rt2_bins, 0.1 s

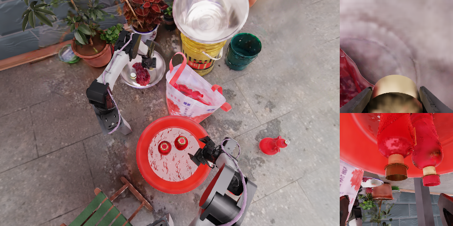R 302 -25 287, -26 58 -77, -91 -41 0, 89. L 346 661 74, 17 16 -97, 86 -51 6, 47. Camera 137 -59 1167, 14 28 -95, 89 -46 0

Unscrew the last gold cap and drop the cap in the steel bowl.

0 128 128 128 128 128 128 0 128 129 124 129 126 128 250
